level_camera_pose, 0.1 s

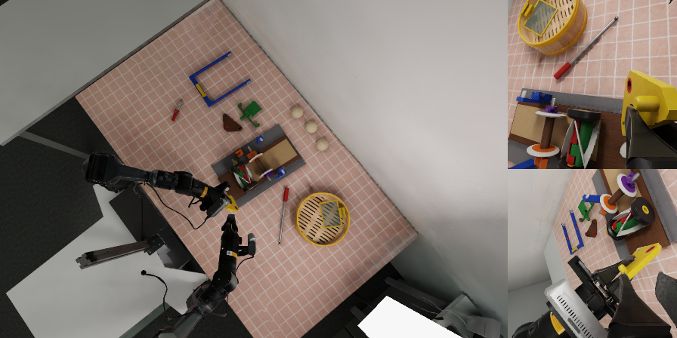R -75 1157 -14, 2 58 81, 3 81 -58, 29. L -96 1229 54, 61 76 -24, -70 37 -61, 8. Camera 1400, 0 99 14, 100 0 0
R481789247502558581503581442029 L476807263561576476430537439008

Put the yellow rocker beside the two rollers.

R482793247498557582480580444028 L477805263564573479430545444000
